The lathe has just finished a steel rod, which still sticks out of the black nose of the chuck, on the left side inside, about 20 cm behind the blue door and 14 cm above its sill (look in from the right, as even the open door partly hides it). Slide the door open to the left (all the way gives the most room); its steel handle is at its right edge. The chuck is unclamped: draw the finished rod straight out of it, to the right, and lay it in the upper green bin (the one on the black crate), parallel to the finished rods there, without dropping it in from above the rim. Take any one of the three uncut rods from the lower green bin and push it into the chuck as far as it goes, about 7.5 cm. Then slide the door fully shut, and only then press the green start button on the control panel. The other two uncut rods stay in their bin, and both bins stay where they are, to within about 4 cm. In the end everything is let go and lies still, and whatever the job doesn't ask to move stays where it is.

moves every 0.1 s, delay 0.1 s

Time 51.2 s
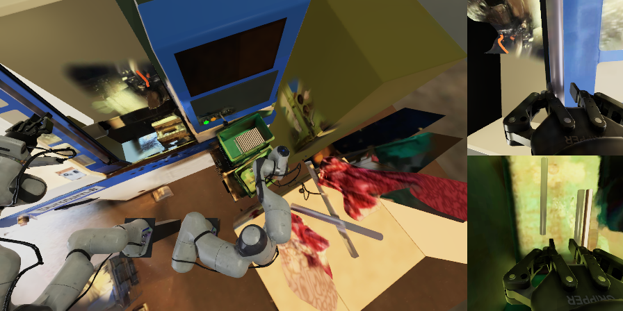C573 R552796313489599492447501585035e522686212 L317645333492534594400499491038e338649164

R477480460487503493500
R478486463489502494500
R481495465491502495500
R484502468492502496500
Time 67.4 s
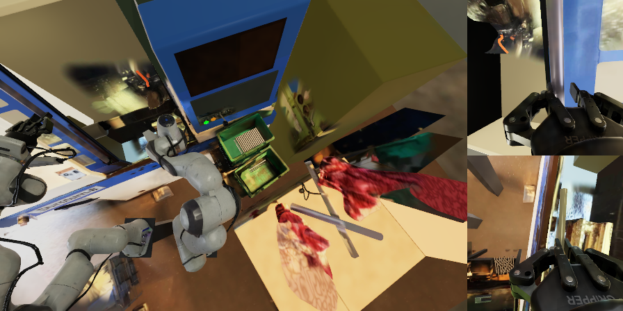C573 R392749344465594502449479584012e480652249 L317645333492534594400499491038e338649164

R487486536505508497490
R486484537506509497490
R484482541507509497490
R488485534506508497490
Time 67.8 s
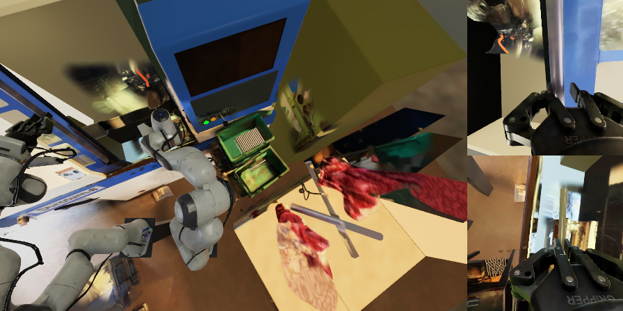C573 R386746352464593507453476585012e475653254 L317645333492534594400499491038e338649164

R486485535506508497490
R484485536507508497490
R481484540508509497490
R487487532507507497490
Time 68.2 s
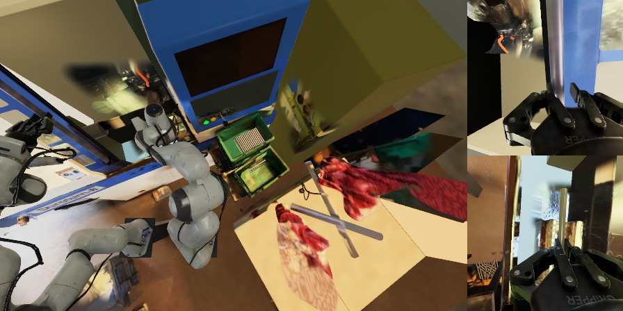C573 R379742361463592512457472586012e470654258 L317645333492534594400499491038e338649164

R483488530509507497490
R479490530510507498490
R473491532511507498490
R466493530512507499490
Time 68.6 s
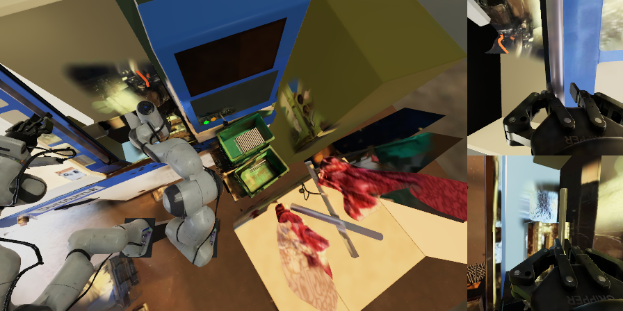C573 R369739369464591521460465585012e462656263 L317645333492534594400499491038e338649164

R461494528513506499490
R459495526513506500490
R471497520510505500490
R471497519510504501490
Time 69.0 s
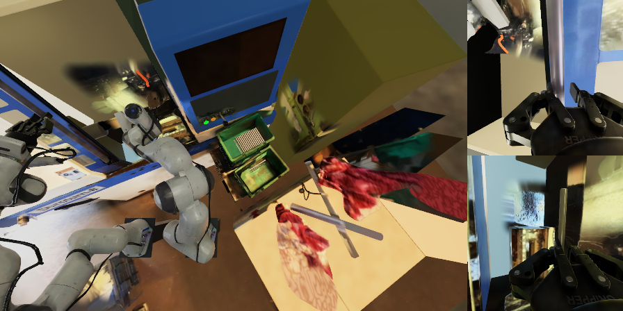C573 R356738374464588531463456582012e454657266 L317645334492534594400499491038e338649164

R469497519510504501490
R465498520511504502490
R462498516510504502490
R464499512508503502490
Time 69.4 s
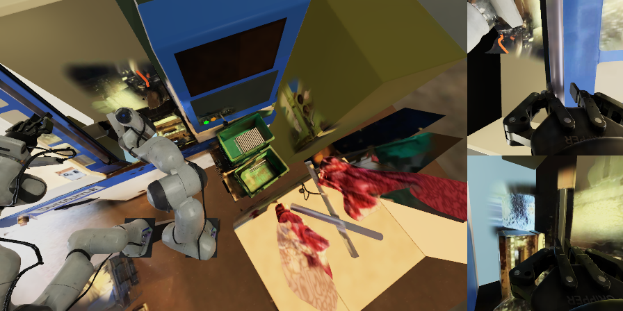C573 R347738377464585538464450579012e448658268 L317645334492534594400499491038e338649164

R470498510507503501490
R478497510506503501490
R484497509505503501490
R488497507504503501490
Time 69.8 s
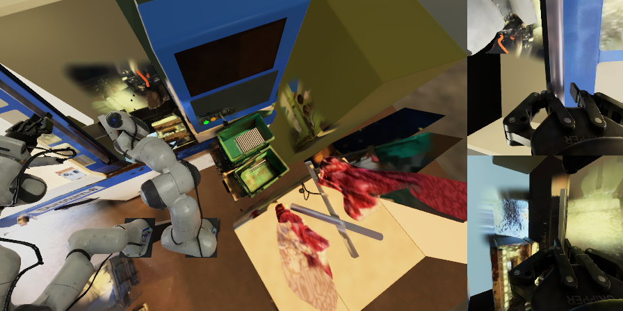C573 R336738377464583543465446576012e441660269 L317645334492534594400499491038e338649164

R490497506503503501490
R492498506503503501490
R493498506503502501490
R495499506503502501490
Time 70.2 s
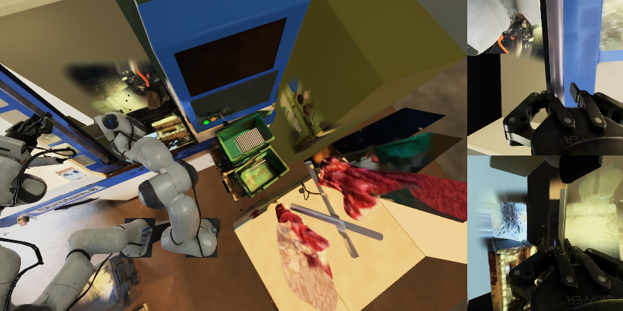C573 R333737376464582544466445576012e439661270 L317645334492534594400499491038e338649164

R495499506503502501490
R495499505502503501490
R496499506502503501490
R498499507502503501490
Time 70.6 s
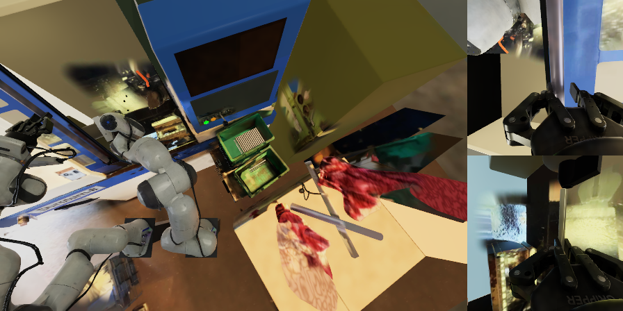C573 R331737375464582544466445576012e438661270 L317645334492534594400499491038e338649164

R501499508502502501490
R503500508502502500490
R503500508502502500490
R503500508502502500490
R503500508503502500490
R503499507503502500490
R503499507502502500490
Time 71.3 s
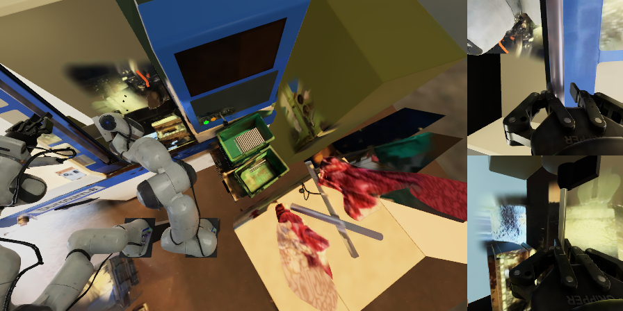C573 R331737375464582544466444576012e438661270 L317645334492534594400499491038e338649164

R502499507502502501490
R502499507502502501490
R502499507502502501490
R502499507502502501490
R502499507502502501490
R502500506
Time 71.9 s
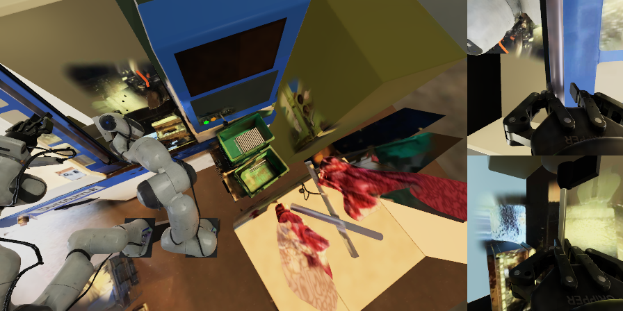C573 R331737376464582545466444576012e438661270 L317645334492534594400499491038e338649164

R501500504
R501500503
hold
hold
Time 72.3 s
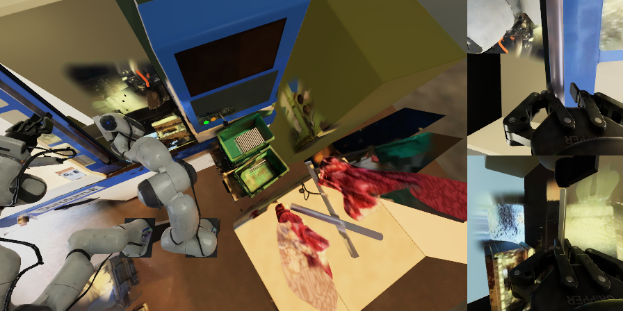C573 R331737377464581546467443576012e438662270 L317645334492534594400499491038e338649164

hold
hold
hold
hold
hold
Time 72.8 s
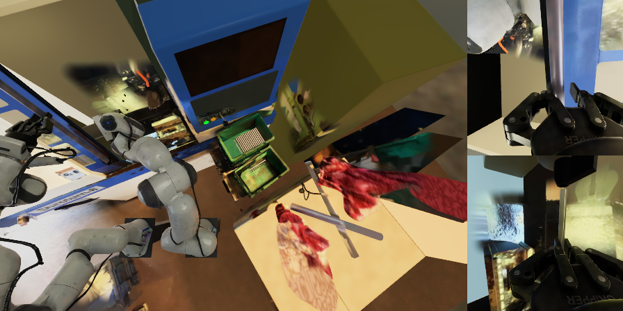C573 R331737377464581546468443575012e438662271 L317645334492534594400499491038e338649164

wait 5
R499501498
R499501498
R499501498
R498501498
R498501498
R497501498
R497501497
R495501497
R494501497
R494501496
R494500497
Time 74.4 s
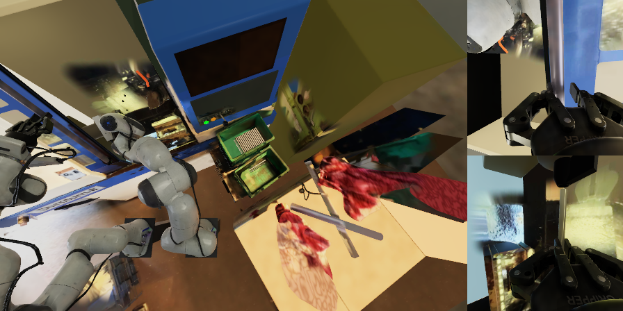C573 R330737377464581546468443575012e438662271 L317645334492534594400499491038e338649164

R494500497
R494500498
R494500498
R494500498
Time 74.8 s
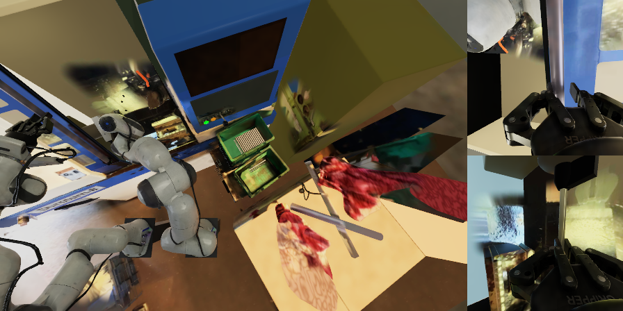C573 R329737376464581546468443575012e437662271 L317645334492534594400499491038e338649164

R493500498
R492500497
R492500497
R491500497
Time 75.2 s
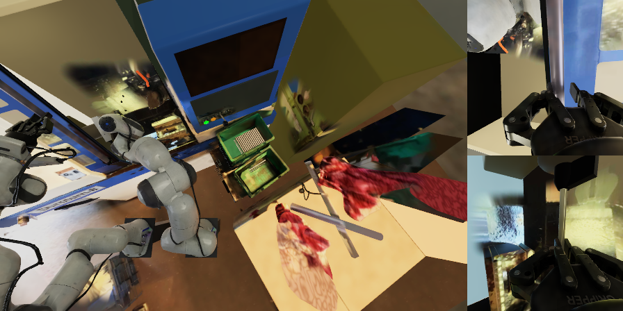C573 R329737376464581546468443575012e437662271 L317645334492534594400499491038e338649164

R491500497
R491500497
R491500497
R491500497
R491500497
R492500496
R495499497
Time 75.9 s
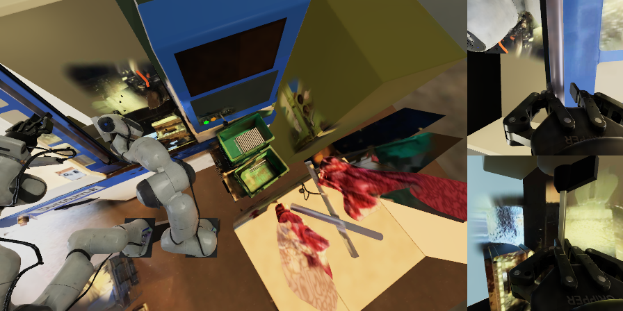C573 R327738376464581546468442575012e436662271 L317645334492534594400499491038e338649164

R502500501
R508501503
R509501504
R509501504
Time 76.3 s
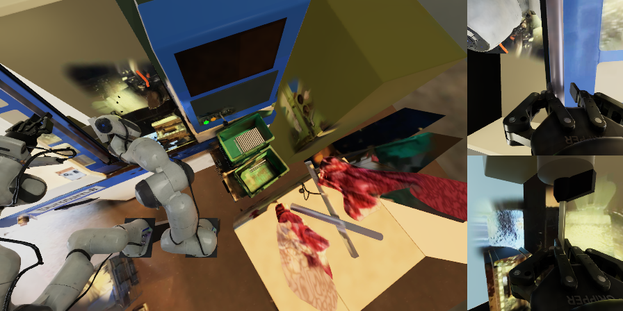C573 R325737374463581546468442575012e435662271 L317645334492534594400499491038e338649164

R509501504
R509501504
R508501504
R506501503
R503500502
R500500501
R497500500
R495500499
R493501498
R492501498
R492501498
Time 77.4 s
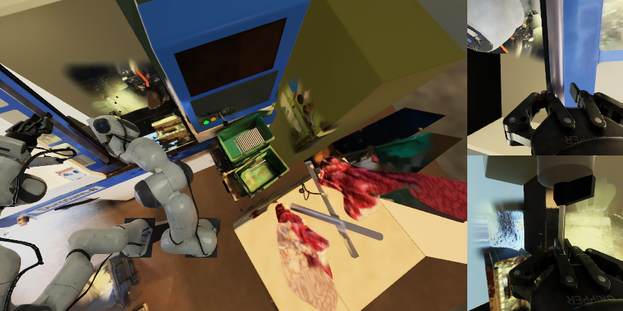C573 R323737373463581546468443575012e434663271 L317645334492534594400499491038e338649164

R492501498500499500490
R490501497
R488501496
R487501496
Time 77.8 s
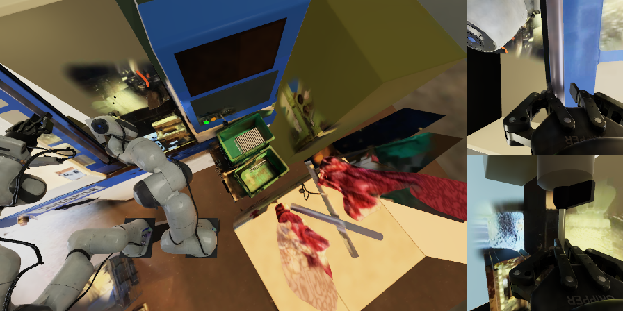C573 R322737373463581546467443575012e433663271 L317645334492534594400499491038e338649164

R487500496499499501490
R488500496499498502490
R489500496499498503490
R489500496498497504490
